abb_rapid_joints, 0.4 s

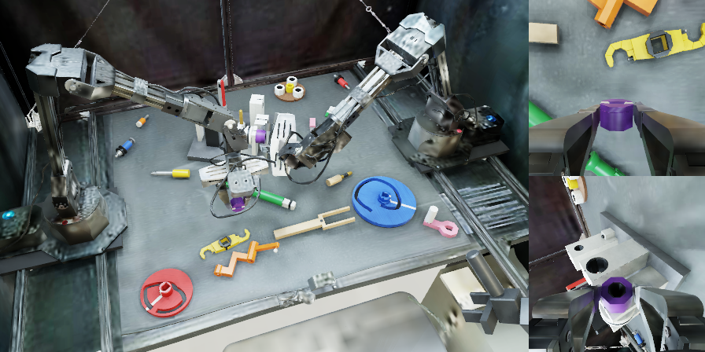R joints 13 29 8 -64 76 -124, 87 -10 91, 87 14 -48, -50 26 -83, 34. L joints -5 11 22 -16 58 93, -77 106 58, -24 1 -97, 1 100 1, 29. Camera -712 228 864, 64 -19 -74, -29 -96 0
T_ROB_R: MoveAbsJ [12.9,29.5,8.5,-64.4,76.1,-123.9], vmax, fine, tool0;
T_ROB_R: g_MoveTo 33.7;
T_ROB_L: MoveAbsJ [-5.0,10.8,21.9,-16.3,57.5,93.0], vmax, fine, tool0;
T_ROB_L: g_MoveTo 29.4;

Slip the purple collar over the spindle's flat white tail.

T_ROB_R: g_MoveTo 26.4;
T_ROB_L: MoveAbsJ [-4.9,8.8,20.7,-15.9,59.4,91.9], vmax, fine, tool0;
T_ROB_L: g_MoveTo 0.0;
